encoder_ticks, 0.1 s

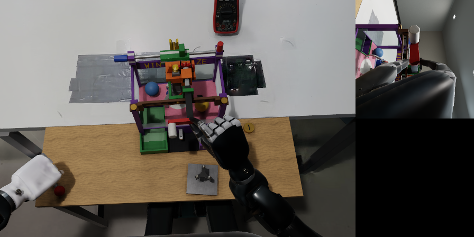R joints -26 -20 35 -3 -62 2 -45, 427 -25 221, 67 74 -1, 1 0 100, 17, tips -6 91 168, -6 134 176, -16 97 119, -34 98 119, -51 98 109. L joints -33 80 -57 -22 49 1 -11, 351 341 30, 22 21 -95, 69 -72 0, 18, tips -14 97 169, -14 142 176, 1 103 122, 22 107 121, 38 110 118. Camera 149 -7 872, 40 1 -92, -3 -100 -3
1753,1821,2442,2009,1337,2067,1541,17,-6,91,168,-6,134,176,-16,97,119,-34,98,119,-51,98,109,1673,2963,1397,1803,2607,2055,1928,18,-14,97,169,-14,142,176,1,103,122,22,107,121,38,110,118

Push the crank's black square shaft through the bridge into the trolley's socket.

1741,1823,2440,2027,1342,2061,1535,0,-6,90,168,-6,134,176,-16,97,119,-34,98,119,-51,98,109,1673,2963,1397,1803,2607,2055,1928,23,-14,98,168,-14,142,176,1,103,121,22,107,121,38,110,118
